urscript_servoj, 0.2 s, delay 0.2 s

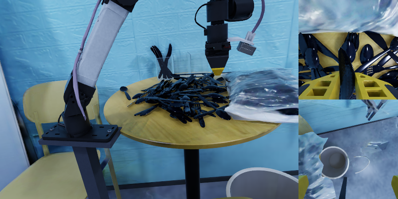R joints -13 76 99 -83 -6 -12, 276 -374 313, 50 0 -87, 1 -100 1, 94. L joints -57 126 113 -78 3 34, 224 -30 96, -4 -1 -100, -100 1 4, 15. Camera -416 -4 283, 88 27 -38, 25 -96 -12
servoj([-0.2342, 1.3343, 1.7234, -1.4535, -0.1097, -0.2107]) # right
rq_move(0) # right
servoj([-0.9996, 2.1959, 1.9718, -1.3612, 0.0490, 0.5897]) # left
rq_move(214) # left

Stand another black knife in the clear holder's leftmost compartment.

servoj([-0.8877, 2.0378, 1.8508, -1.1809, -0.0348, 0.4694]) # left
rq_move(225) # left
